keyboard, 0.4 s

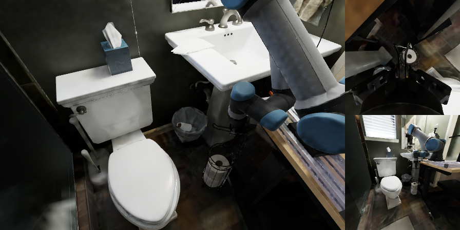R 296 652 519, 17 97 16, -31 21 -93, 24. Camera 1275, 0 72 69, 100 0 0

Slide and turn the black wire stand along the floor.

> a17 r1 s16 q11 x24
